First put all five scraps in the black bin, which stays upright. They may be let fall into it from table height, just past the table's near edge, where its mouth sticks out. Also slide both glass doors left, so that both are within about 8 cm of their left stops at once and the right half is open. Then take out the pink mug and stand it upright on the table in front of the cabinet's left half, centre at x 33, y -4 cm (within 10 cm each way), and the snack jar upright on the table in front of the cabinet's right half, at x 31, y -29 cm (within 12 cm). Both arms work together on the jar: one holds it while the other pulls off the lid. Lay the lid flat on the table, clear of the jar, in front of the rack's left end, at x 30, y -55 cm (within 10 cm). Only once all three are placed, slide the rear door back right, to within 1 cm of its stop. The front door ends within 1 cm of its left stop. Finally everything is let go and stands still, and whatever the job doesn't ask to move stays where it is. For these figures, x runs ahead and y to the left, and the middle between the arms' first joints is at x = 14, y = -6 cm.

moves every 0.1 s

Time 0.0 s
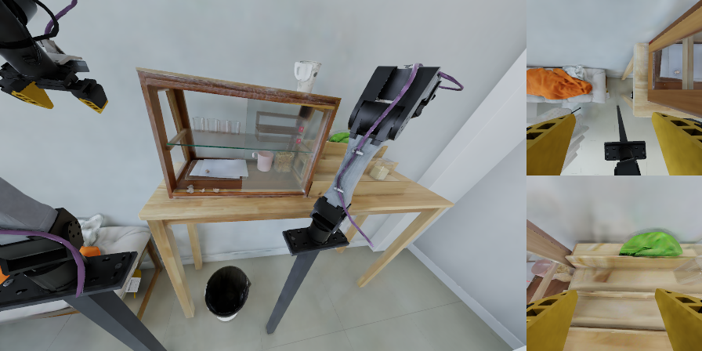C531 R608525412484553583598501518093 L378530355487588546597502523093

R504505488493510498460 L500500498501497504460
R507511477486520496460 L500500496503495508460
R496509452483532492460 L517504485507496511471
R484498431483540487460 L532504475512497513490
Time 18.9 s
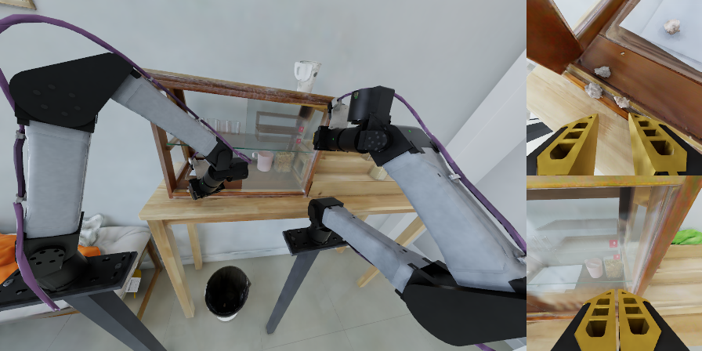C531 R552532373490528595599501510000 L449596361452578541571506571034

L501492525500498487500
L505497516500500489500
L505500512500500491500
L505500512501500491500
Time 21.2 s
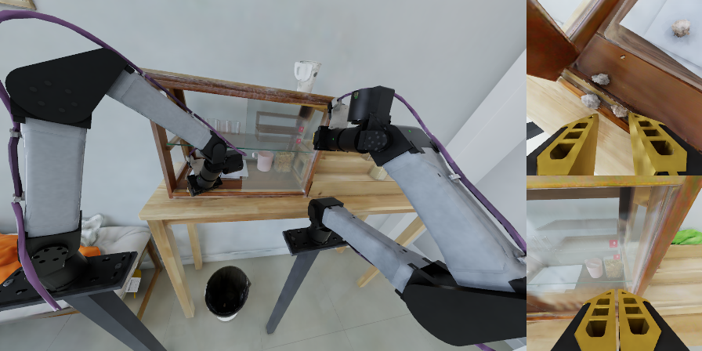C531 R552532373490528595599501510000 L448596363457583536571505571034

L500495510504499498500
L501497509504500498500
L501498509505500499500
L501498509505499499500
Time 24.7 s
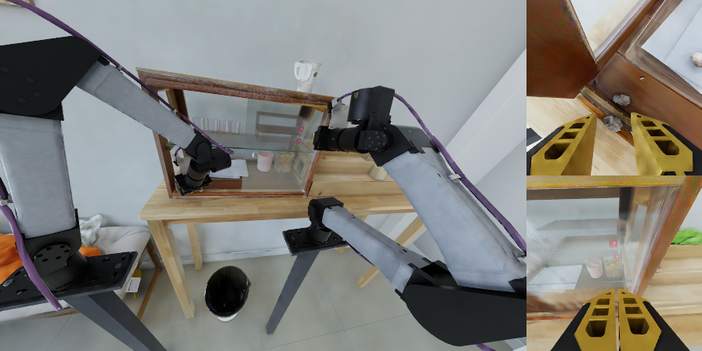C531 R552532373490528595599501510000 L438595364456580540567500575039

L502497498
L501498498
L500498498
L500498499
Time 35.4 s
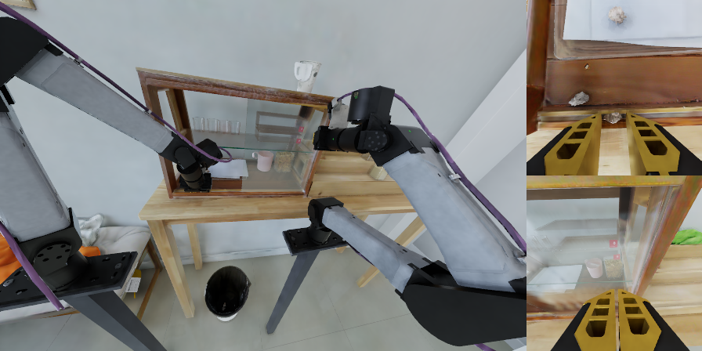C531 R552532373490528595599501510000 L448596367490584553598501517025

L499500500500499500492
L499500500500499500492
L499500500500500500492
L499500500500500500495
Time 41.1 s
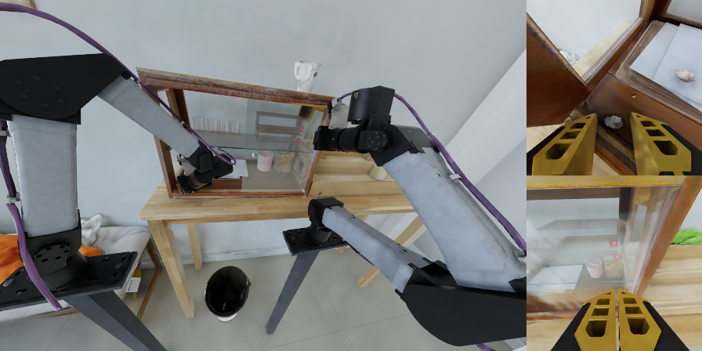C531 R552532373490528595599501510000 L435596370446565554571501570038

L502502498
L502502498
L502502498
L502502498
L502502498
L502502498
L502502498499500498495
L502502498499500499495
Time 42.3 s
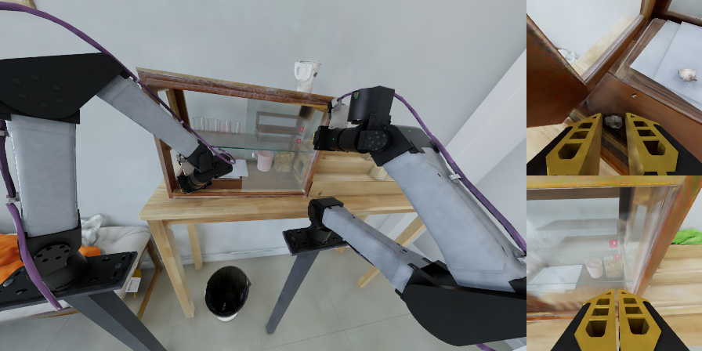C531 R552532373490528595599501510000 L435596370447566553571501570025

L501501499500500500492
L500500499500500500492
L500500500500500500492
L500500500500500501493
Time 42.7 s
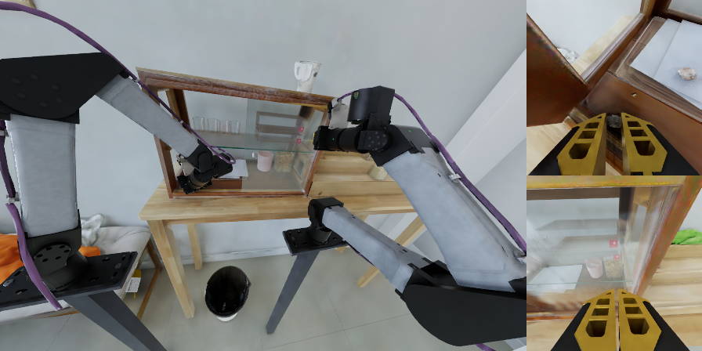C531 R552532373490528595599501510000 L435596370448567552571501570013

L500500500500500501494
L500500500500500501495
L499500500500500501495
L504498495501500500506
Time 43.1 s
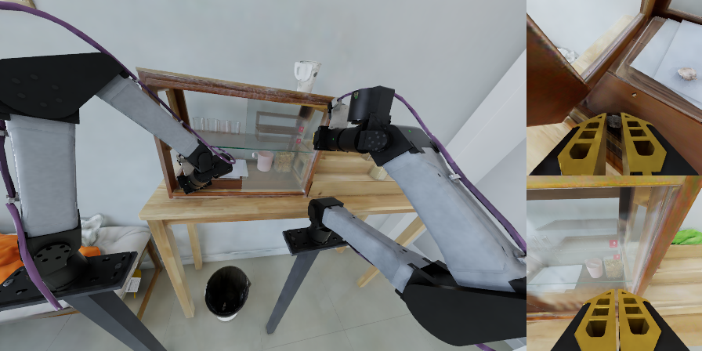C531 R552532373490528595599501510000 L435596370448567552571501570013

L508495490502500499500
L523490476503504498500
L537486462503508498500
L548491449500513499500
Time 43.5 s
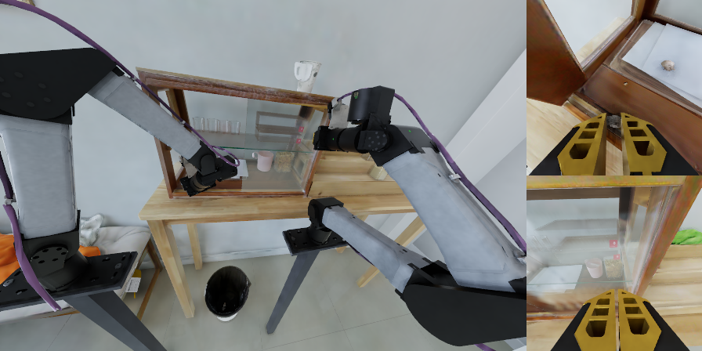C531 R552532373490528595599501510000 L441594367451565557573495569013

L551500438496515500500
L543503444498514503500
L535504453501512506500
L528505464503509507500
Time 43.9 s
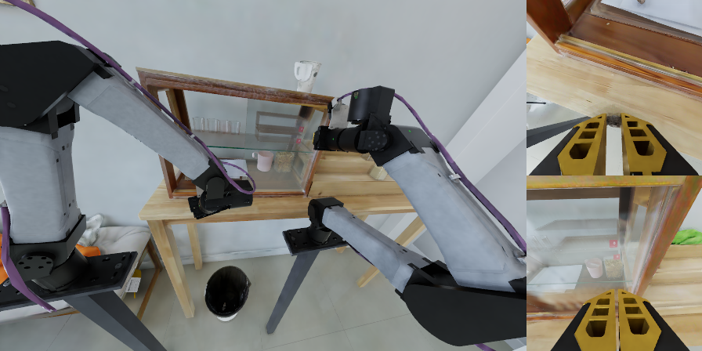C531 R552532373490528595599501510000 L459598346465572560585497552013

L525503472505508507500
L518497484506506505500
L512493493507505504500
L506490501507503504500
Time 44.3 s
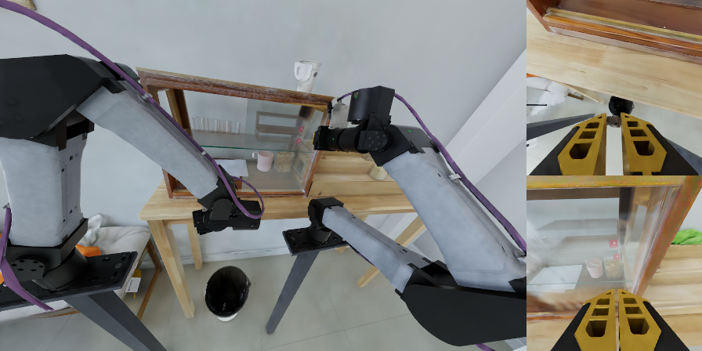C531 R552532373490528595599501510000 L466602336469573561589500545013

L503490505507502505500
L502490507507502505500
L502489507507502505500
L501489507507502505500
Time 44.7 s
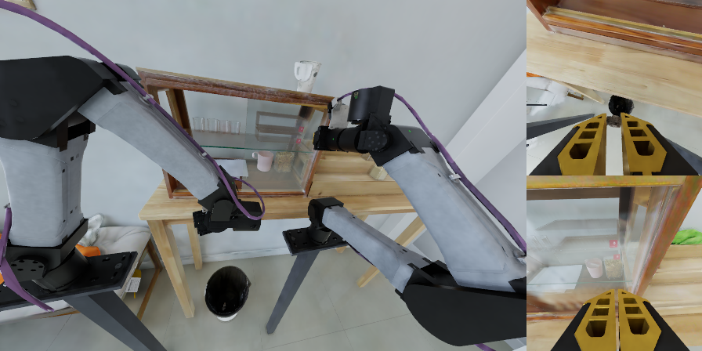C531 R552532373490528595599501510000 L467602336469573561589500545013

L501489507507502505500
L501490507507502504500
L499491507507502504500
L499492506506501503500
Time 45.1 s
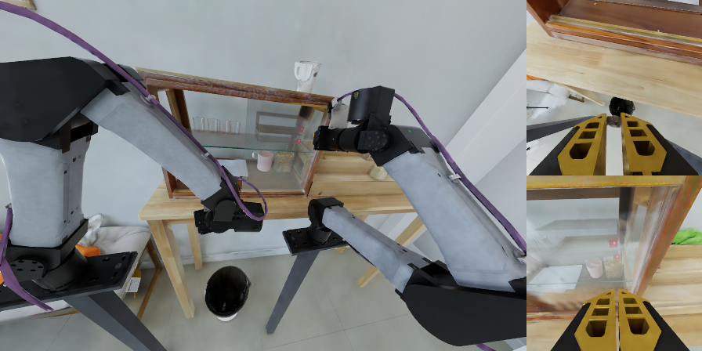C531 R552532373490528595599501510000 L467600337467570563590502544013

L500494505505501502500
L500496504
L500498502
hold
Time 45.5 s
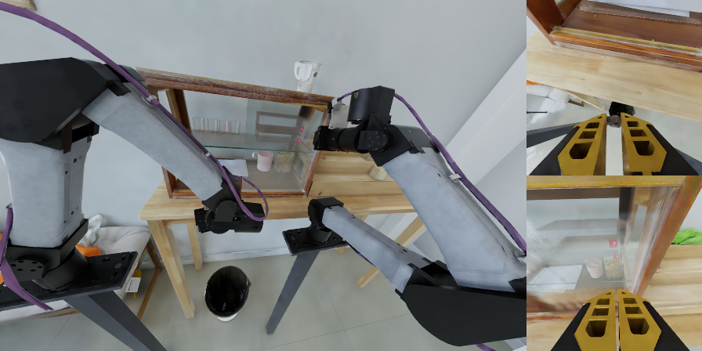C531 R552532373490528595599501510000 L467599338467567566590501544013

hold
hold
hold
L501492503501502500531
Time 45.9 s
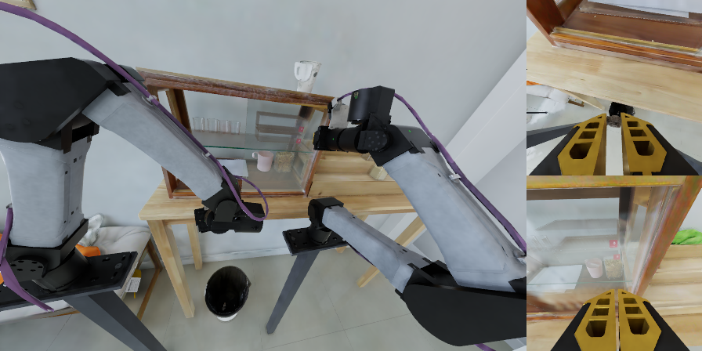C531 R552532373490528595599501510000 L467599338467567566590501544013

L503484507502504500531
L502478520508510501518
L501473533513515501500
L495471542516517500500
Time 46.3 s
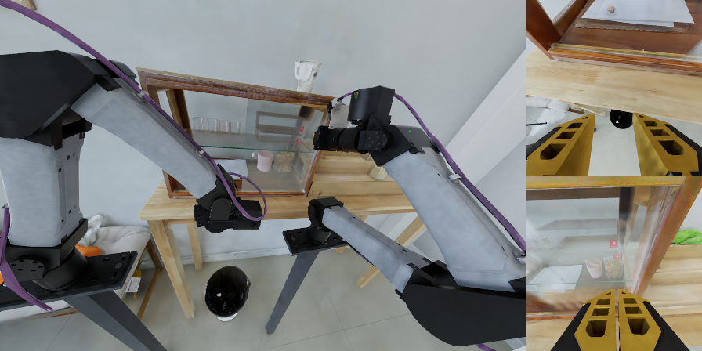C531 R552532373490528595599501510000 L466596342471562573594503535044

L490472547517516499500
L492473548518514499500
L495474546520512498500
L499475546520509497500
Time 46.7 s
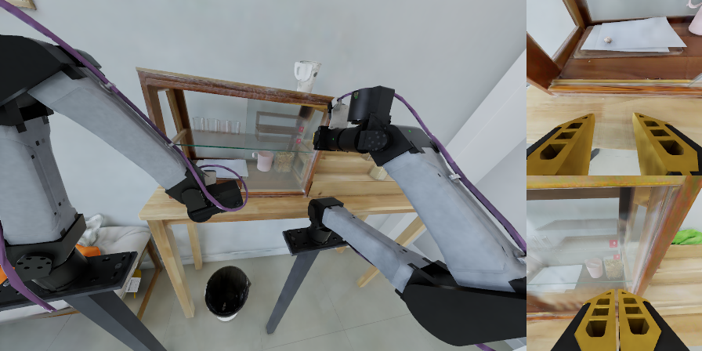C531 R552532373490528595599501510000 L458593354477551583597506524044

L499475545520507496500
L500472545520506494500
L499471543520505494500
L499470542521505494500
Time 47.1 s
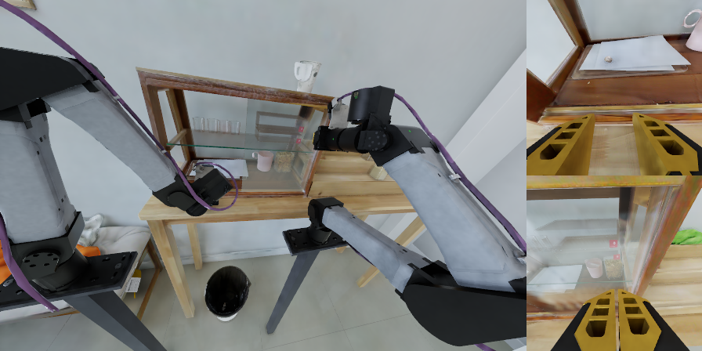C531 R552532373490528595599501510000 L454591366479540590598505520044

L499472540521505494500
L497479539519505496500
L496482538517506497500
L495483545514507496500
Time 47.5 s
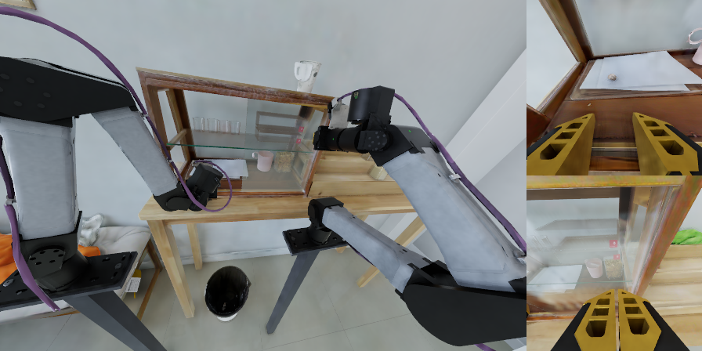C531 R552532373490528595599501510000 L450591375478529593598506521044

L494485551511507495500
L496485551509507495500
L502482551509507493500
L507485542507508494500
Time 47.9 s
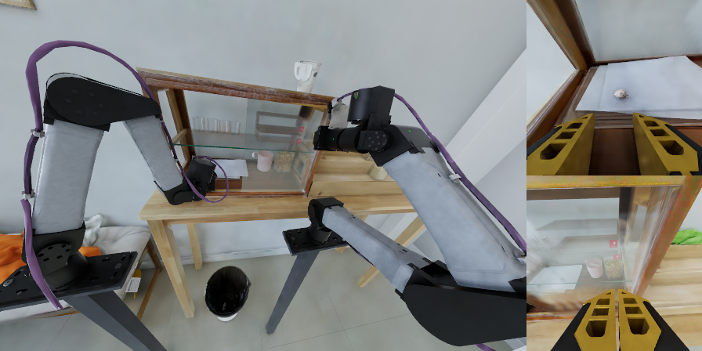C531 R552532373490528595599501510000 L443592390476527593597507523044

L508487536506508494500
L508487531506507494500
L507489530505506494500
L504488529505505494500
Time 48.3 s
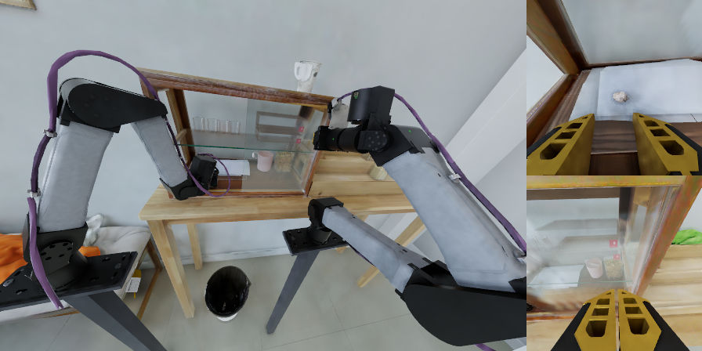C531 R552532373490528595599501510000 L445593395479527594598506520044

L499488525505503495500
L499488525505503495500
L499488525505503495500
L499488524505503495500
L499488524505503495500
L499488524505503495500
L499488525505503495500
L499488524505503495500
L499488524505503495500
L499488524505503495500
L499488524505503495500
L499488524505503495500
L499488524505503495500
L499488524505503495500
L500500500500500500500
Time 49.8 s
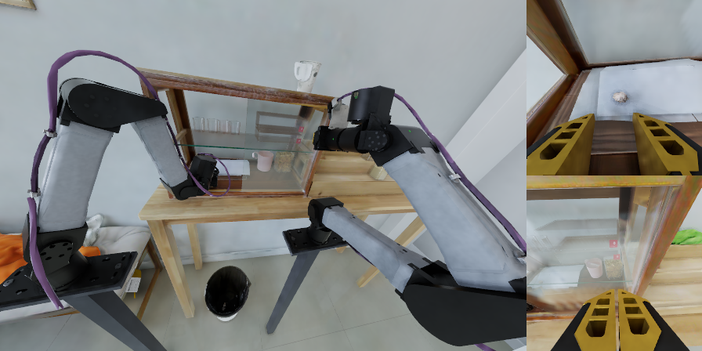C531 R552532373490528595599501510000 L445593396479527594598506520044

hold
hold
L499500502
L499500502
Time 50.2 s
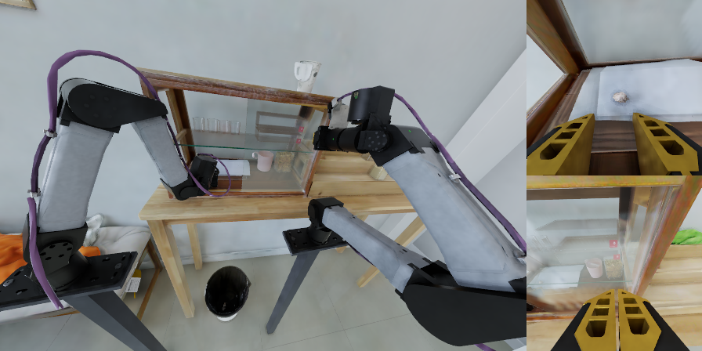C531 R552532373490528595599501510000 L445593395479527594598505521044

L499500502
L499500502
L499500502
L500495500503500497500
L501490497506499494500
L504487497507501495500
L506483496507503496500
L505482497508503496500
L505480498508503496500
L505480499507503496500
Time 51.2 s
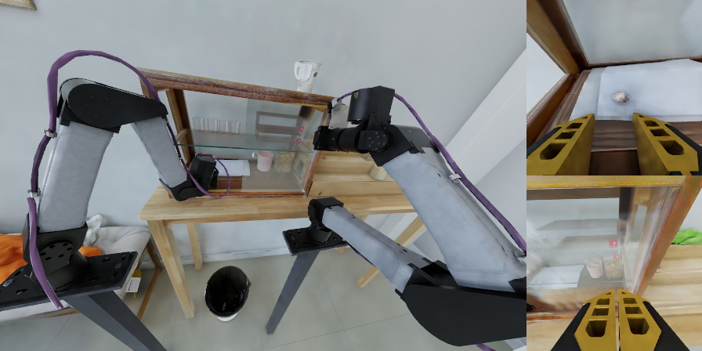C531 R552532373490528595599501510000 L445593395479527594598506520044

L505481499507503495500
L505481499507503495500
L506481499507503495500
L506481499507503495500
L506481499507503495500
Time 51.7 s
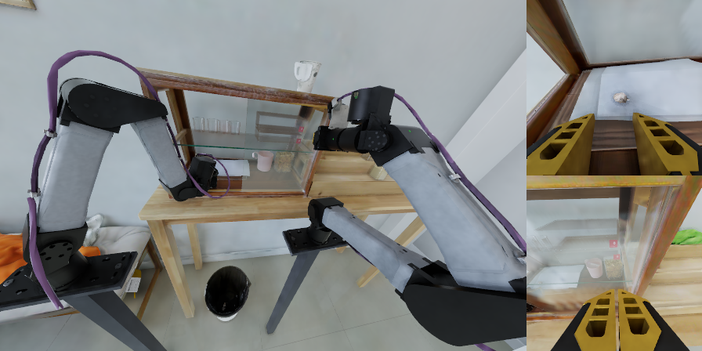C531 R552532373490528595599501510000 L444593394479526594598506520044

L506481500507502495500
L506482501507502495500
L506483502506501495500
L504488502504501496500
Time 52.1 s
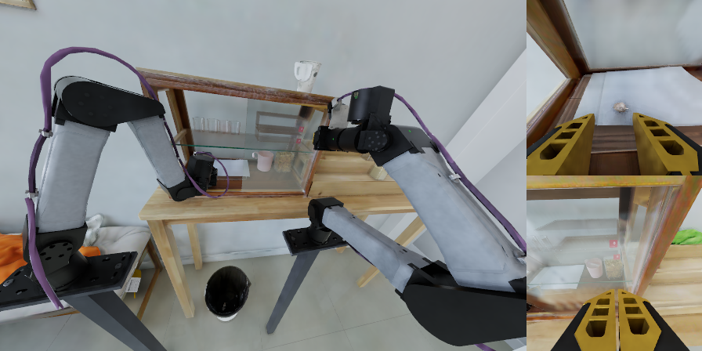C531 R552532373490528595599501510000 L445589395481523595598502519044

L502494501502501498500
hold
hold
L500502500
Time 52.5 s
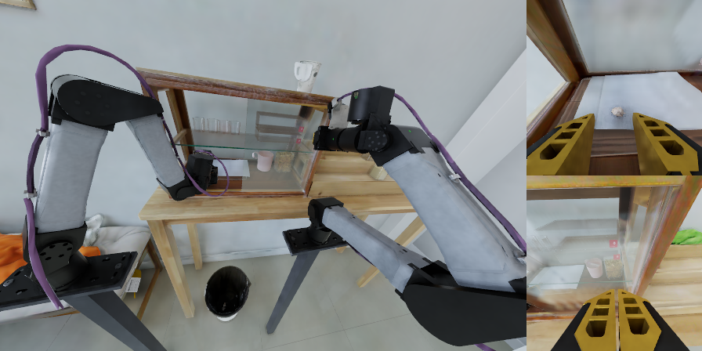C531 R552532373490528595599501510000 L445588395482521596598500518044

L500503500
L500502500
L499502499
L499502500
L499502500
L500502500
hold
L500503504499500500495
L501503508499501501495
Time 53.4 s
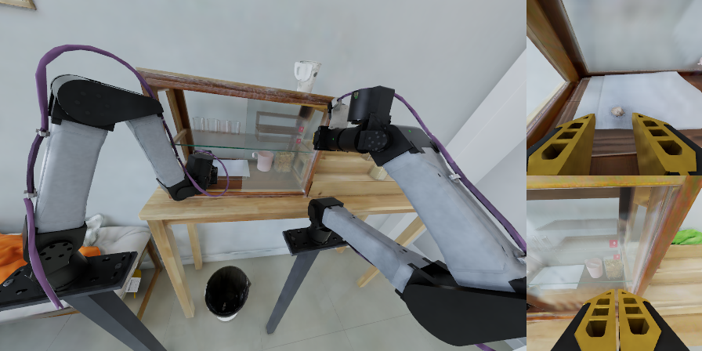C531 R552532373490528595599501510000 L446588395483521596598500518041

L502504515499501500495
L502504520
L500508523497499500500
L499518520493499501500
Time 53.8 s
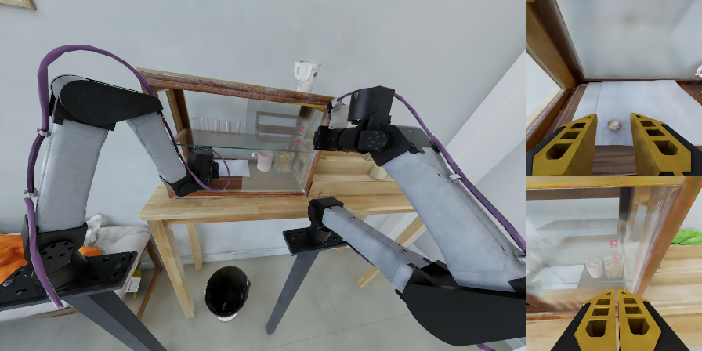C531 R552532373490528595599501510000 L446585400483520597598497518038

L499526514490499502500
L499529509488499502500
L498526506489499501500
L498523505491499501500
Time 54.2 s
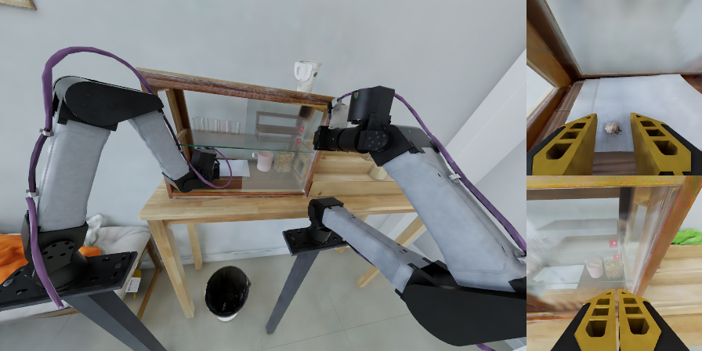C531 R552532373490528595599501510000 L446589402483526595599500517038

L497519504493499500500
L498515505495499500500
L499513505497498500500
L499511505497498499500
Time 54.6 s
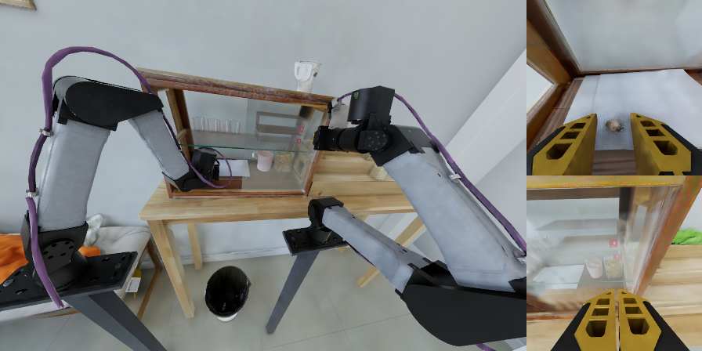C531 R552532373490528595599501510000 L446590402484528594599501517038

L499511505498498499500
L498511503
L498509501
L498505500
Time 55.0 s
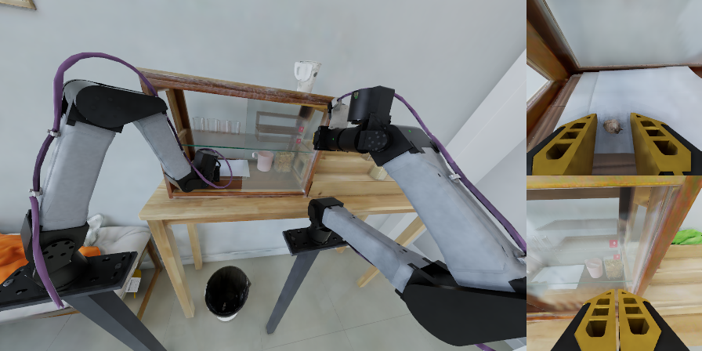C531 R552532373490528595599501510000 L446593403483530594598501518038

hold
hold
hold
hold
